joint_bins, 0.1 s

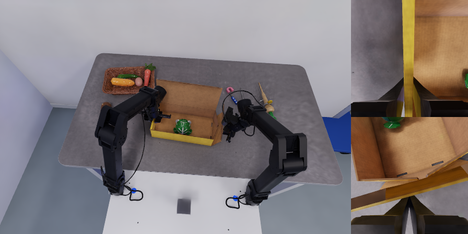R joints 9 94 60 -48 -27 -55, 292 -176 58, 3 46 -89, 91 -37 -16, 0. L joints -23 109 80 -58 -2 -16, 336 173 45, 4 1 -100, -9 -100 -2, 8. Camera -160 45 957, 50 2 -86, 7 -100 2

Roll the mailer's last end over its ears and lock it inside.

133 128 132 125 135 145 0 128 128 128 128 128 128 0
